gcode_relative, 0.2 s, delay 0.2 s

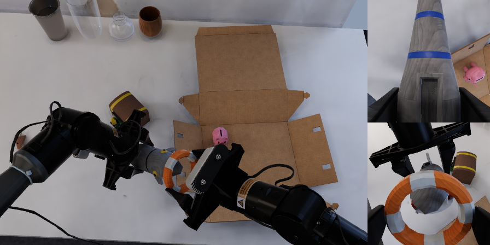R 182 -2 264, 41 71 -58, 87 -50 0, 82. L 244 97 173, 14 -40 -91, 91 -30 27, 54. Camera -3 3 857, 44 1 -90, 5 -100 2

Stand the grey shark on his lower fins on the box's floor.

T1 G91 G1 X6.6 Y8.7 Z-8.4 A0.0 B0.0 C0.0 S68.6
T2 G91 G1 X0.0 Y0.0 Z0.0 A0.0 B0.0 C0.0 S37.6
